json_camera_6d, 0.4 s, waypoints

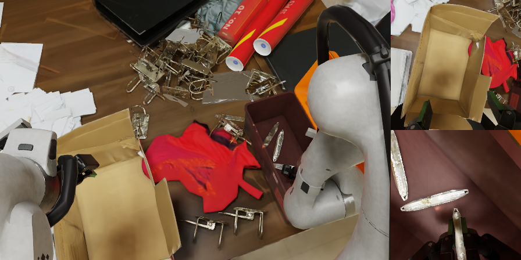R 310 154 1069, 5 33 94, 95 29 -15, 14. L -236 113 695, 4 16 99, 74 -67 8, 88. Camera 1049, 0 -46 -89
{"right": {"position": [0.310, 0.154, 1.069], "rotation": [0.321, -0.898, 0.301, 0.946, 0.288, -0.150], "gripper": 0.014}, "left": {"position": [-0.236, 0.113, 0.695], "rotation": [-0.674, -0.724, 0.143, 0.737, -0.671, 0.077], "gripper": 0.088}}

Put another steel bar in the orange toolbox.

{"right": {"position": [0.310, 0.158, 1.077], "rotation": [0.323, -0.898, 0.299, 0.945, 0.291, -0.147], "gripper": 0.028}, "left": {"position": [-0.236, 0.113, 0.695], "rotation": [-0.674, -0.725, 0.144, 0.738, -0.671, 0.077], "gripper": 0.087}}
